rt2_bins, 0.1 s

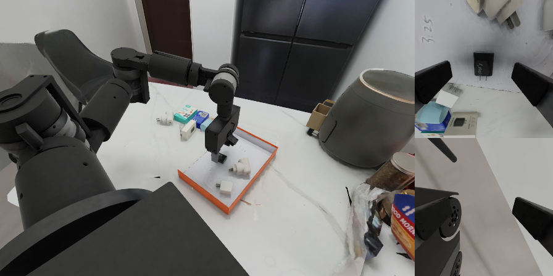R 259 -404 -429, 23 3 -97, 6 -100 -2, 86. L 469 390 53, 0 0 -100, -95 -32 0, 85. Base. Head 50 46. Camera 123 60 607, 45 53 -72, 76 -65 0

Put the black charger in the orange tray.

0 128 128 128 128 128 128 0 135 137 128 129 129 127 0 128 128 128 128 128
